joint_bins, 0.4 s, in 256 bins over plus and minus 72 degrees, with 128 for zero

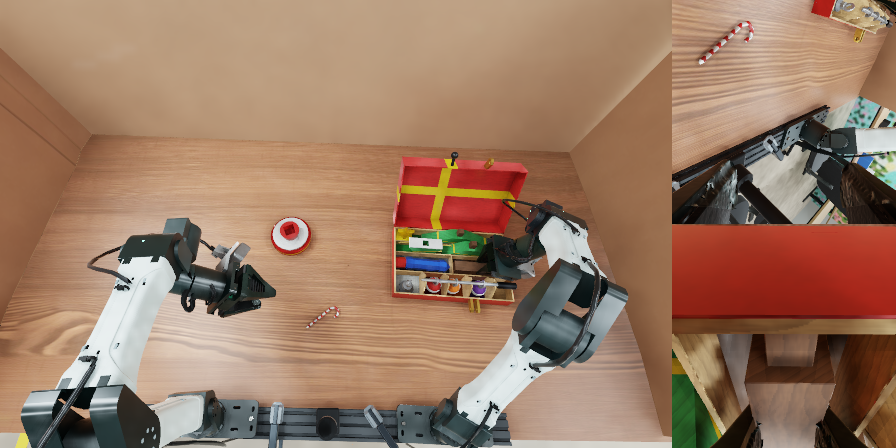R joints -26 125 93 -67 -17 64, 356 -378 33, 1 35 -94, -100 5 1, 26. L joints 5 84 63 -81 52 -1, 218 134 202, -4 -78 -62, 23 -61 76, 46. Camera 54 -19 862, 45 2 -89, 3 -100 -1

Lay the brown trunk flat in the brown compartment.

128 128 127 128 128 129 110 128 128 128 128 128 128 125
